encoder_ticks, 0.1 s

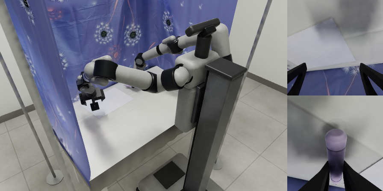R joints -64 -10 -94 -25 -94 -42 7, 528 -1 28, 21 12 -97, -60 80 -3, 20. L joints 31 130 29 -116 -72 -34 10, 423 356 117, 31 -17 -94, 31 95 -7, 89. Camera -526 704 894, 64 -48 -60, -60 -80 0
1320,1931,973,1758,983,1574,2128,20,2404,3524,2373,726,1234,1666,2157,89

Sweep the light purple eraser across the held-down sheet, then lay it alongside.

1327,1932,978,1766,975,1584,2145,0,2403,3518,2373,724,1232,1664,2153,90
